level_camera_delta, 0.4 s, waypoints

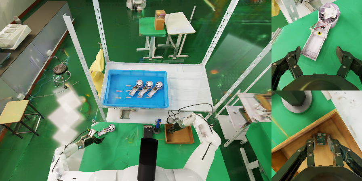R 331 1311 567, -25 95 18, 56 0 83, 33. L -321 1310 521, 45 67 59, 80 0 -60, 87. Camera 1335, 0 78 63, 100 -1 0

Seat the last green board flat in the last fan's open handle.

R500500500500500500499 L504501485500500500500
